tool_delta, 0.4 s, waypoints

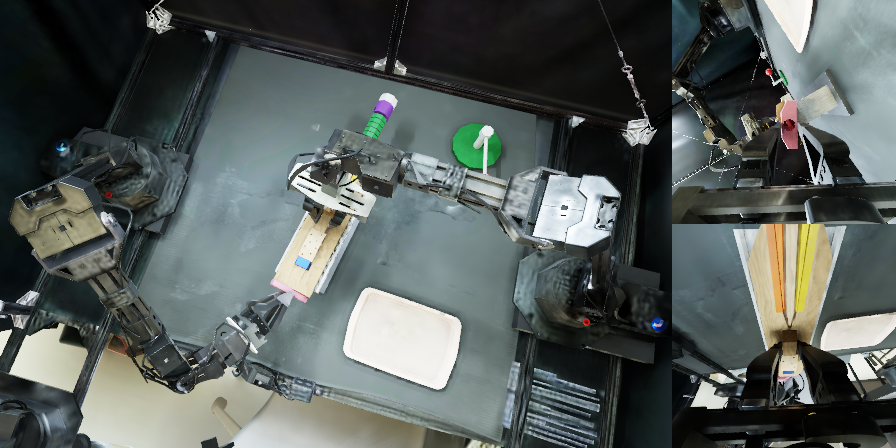R -23 791 213, -10 97 -22, 90 0 -44, 20. L -94 813 76, 76 24 60, -43 88 19, 25. Camera 936, 0 97 25, 100 0 0

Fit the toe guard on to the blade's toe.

R498500502500499499492 L501507501519499471475
